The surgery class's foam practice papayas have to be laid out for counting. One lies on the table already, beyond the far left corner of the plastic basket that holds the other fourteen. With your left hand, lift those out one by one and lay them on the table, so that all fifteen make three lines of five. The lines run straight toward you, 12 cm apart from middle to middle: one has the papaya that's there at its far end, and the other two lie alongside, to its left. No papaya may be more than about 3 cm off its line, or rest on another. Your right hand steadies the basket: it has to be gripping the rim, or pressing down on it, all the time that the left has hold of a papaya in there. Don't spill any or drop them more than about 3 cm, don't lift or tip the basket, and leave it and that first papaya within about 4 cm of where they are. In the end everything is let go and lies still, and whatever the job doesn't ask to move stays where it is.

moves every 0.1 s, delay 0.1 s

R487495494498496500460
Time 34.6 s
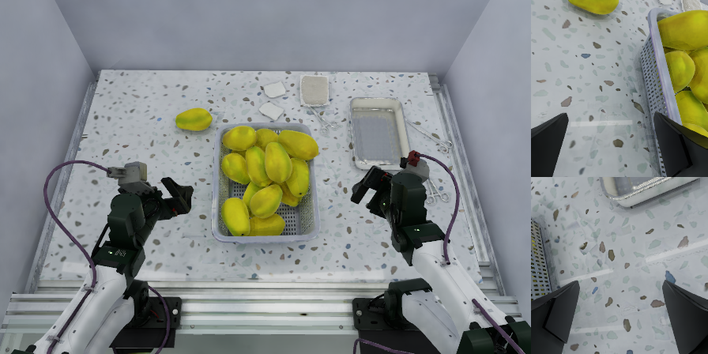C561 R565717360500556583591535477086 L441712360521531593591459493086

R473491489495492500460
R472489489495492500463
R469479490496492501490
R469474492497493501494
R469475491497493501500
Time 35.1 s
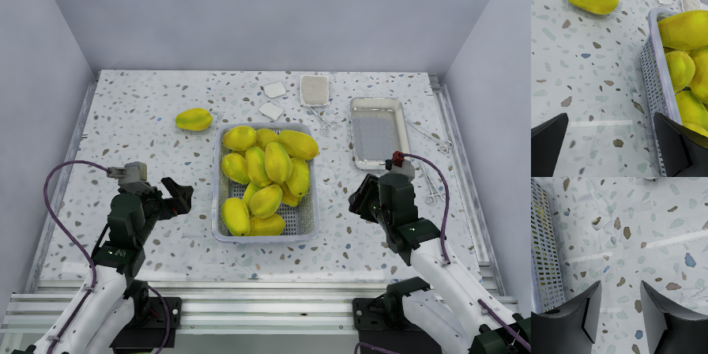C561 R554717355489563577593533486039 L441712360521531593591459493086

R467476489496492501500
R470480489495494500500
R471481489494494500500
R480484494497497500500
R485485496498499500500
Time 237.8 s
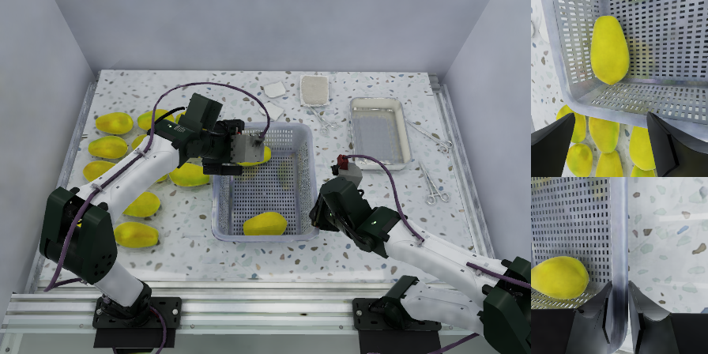C561 R528719347474571566594533501014 L476704381550578538496546411072

L515514514507494499500
L509517511506494499500
L507520510506494499500
L508521508505495499500
L508517507505496499500
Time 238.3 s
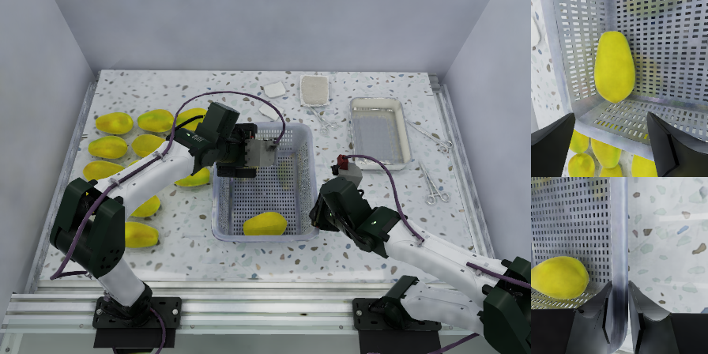C561 R528719347474571566594533501014 L482710383548576544498551414072

L508512507505496499500
L507510507505496499500
L506512506504496499500
L505513505503497499500
L504513505503497499500
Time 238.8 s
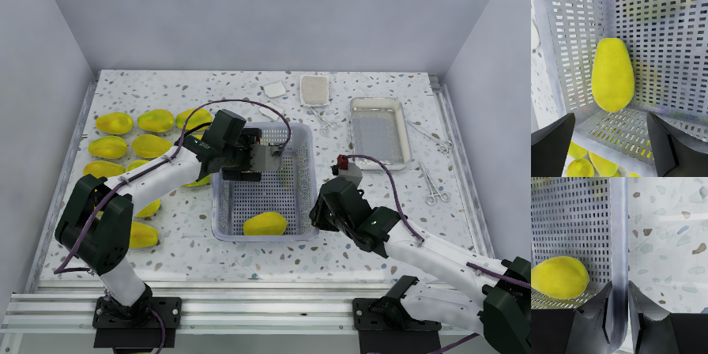C561 R528719347474571566594533501014 L485714384547575547498554416072

L503510504503497499500
L502507504503497499500
L502505503502497499500
L501505503502497499500
L501506502501497499500
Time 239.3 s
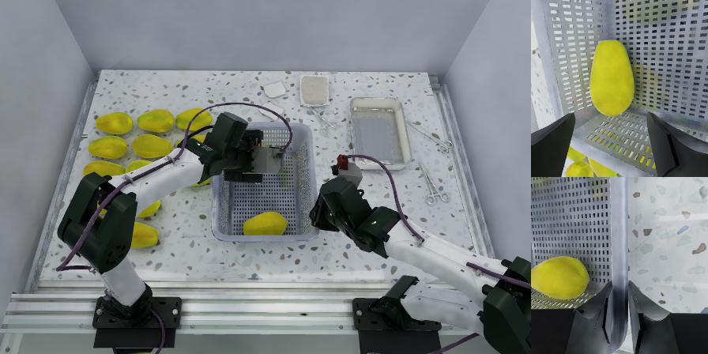C561 R528719347474571566594533501014 L485715385547574548499555416072

L501506502501497499500
L501505502
L500504501
L500501501
hold
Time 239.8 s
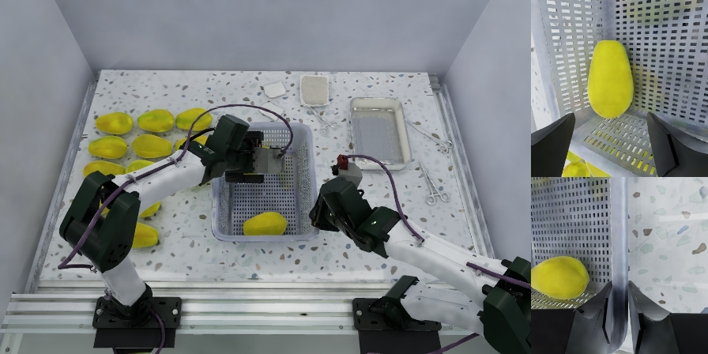C561 R528719347474571566594533501014 L485717385546574549501555417072

hold
hold
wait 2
L502511508500498504500
L503522516501496508500
L504527520501495509500
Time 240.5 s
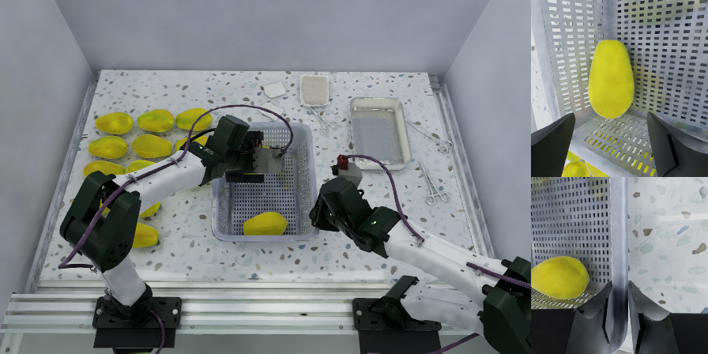C561 R528719347474571566594533501014 L485719386544575550501555416072

L505522523502496507500
L505509524504497503500
L506504523504499500500
L505507518
L504506514
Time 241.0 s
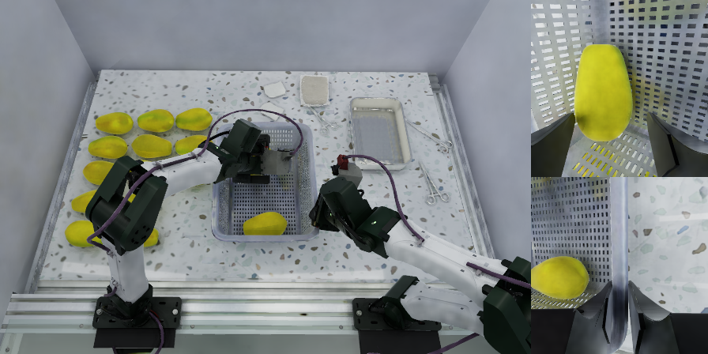C561 R528719347474571566594533501014 L487728392538577552500556417072

L504506510
L502507509
L502508509
L502509508
L501510508
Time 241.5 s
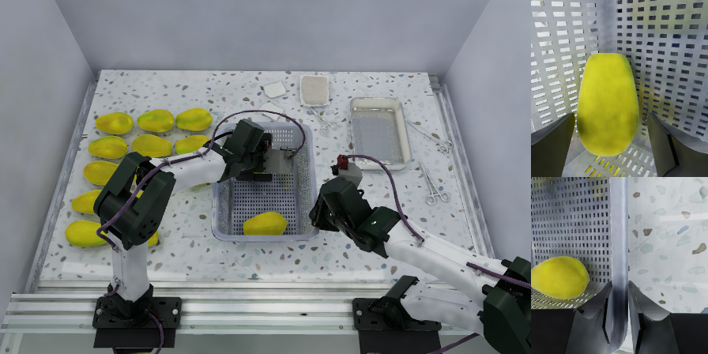C561 R528719347474571566594533501014 L489730395538575554500558419072

L500508506
L499506504
L499504503
L498504502
L499504502
